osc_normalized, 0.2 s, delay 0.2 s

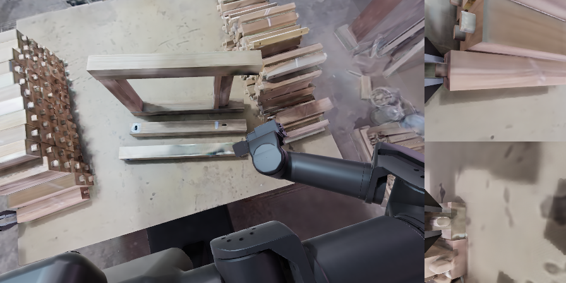R 259 -504 48, 3 -55 -83, 100 5 0, 20. L 241 481 28, 6 -57 -82, -100 -9 -1, 19. Camera 149 -201 725, 24 -8 -97, -27 -96 1

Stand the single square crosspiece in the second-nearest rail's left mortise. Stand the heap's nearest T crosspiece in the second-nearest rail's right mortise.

[-0.003, -0.003, 0.047, 0.018, 0.002, 0.008, 1.00, -0.007, 0.061, 0.000, 0.000, 0.000, 0.000, 1.00]
